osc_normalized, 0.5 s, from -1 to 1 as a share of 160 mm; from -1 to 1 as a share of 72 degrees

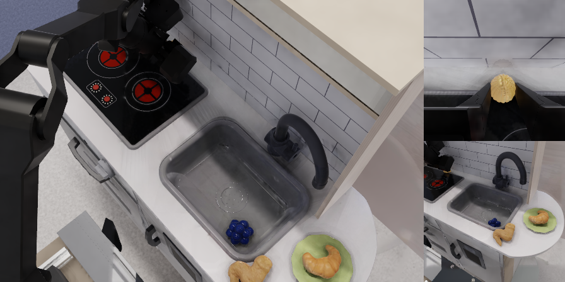R 483 267 79, 56 1 -83, 0 -100 -1, 27. Camera 159 -214 795, 31 34 -89, 74 -67 0

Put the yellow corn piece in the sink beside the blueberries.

[-0.075, -0.215, 0.162, 0.003, 0.022, -0.021, 0.55]
